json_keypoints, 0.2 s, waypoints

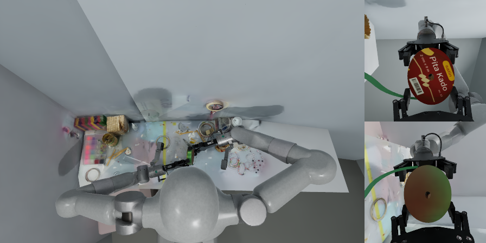R 263 -35 255, -23 94 -25, 3 26 97, 68. L 201 -12 251, 19 -95 24, 4 26 97, 70. Camera 71 14 1275, 32 0 -95, -3 -100 -1
{"right": {"points": [290.9, -147.5, 284.7, 262.1, -45.9, 212.7, 264.4, -23.1, 297.4]}, "left": {"points": [178.4, 102.5, 221.4, 202.7, -0.1, 294.2, 199.5, -23.2, 207.1]}}

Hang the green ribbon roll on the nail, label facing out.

{"right": {"points": [291.8, -147.8, 284.5, 263.1, -41.0, 232.5, 264.6, -28.8, 277.4]}, "left": {"points": [177.6, 102.8, 222.4, 201.2, -4.9, 275.9, 199.9, -17.6, 227.5]}}
